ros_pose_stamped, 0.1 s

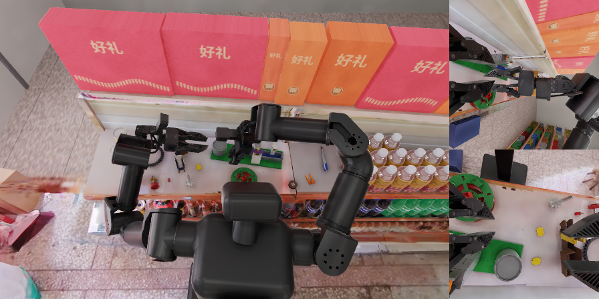R 397 49 95, -2 30 -95, 99 16 2, 24. L 404 164 202, 17 -92 -34, -98 -18 -1, 32. Camera -167 46 1088, 53 3 -85, 8 -100 1
right_pose: {position: {x: 0.3969, y: 0.0490, z: 0.0950}, orientation: {x: -0.640, y: -0.753, z: -0.107, w: 0.106}}
right_gripper: {position: 0.0239}
left_pose: {position: {x: 0.4039, y: 0.1643, z: 0.2017}, orientation: {x: 0.627, y: -0.527, z: 0.442, w: 0.366}}
left_gripper: {position: 0.0319}

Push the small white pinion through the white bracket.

right_pose: {position: {x: 0.3526, y: 0.1073, z: 0.0595}, orientation: {x: -0.610, y: -0.743, z: -0.189, w: 0.201}}
right_gripper: {position: 0.0243}
left_pose: {position: {x: 0.4041, y: 0.1642, z: 0.2019}, orientation: {x: 0.628, y: -0.527, z: 0.442, w: 0.365}}
left_gripper: {position: 0.0313}
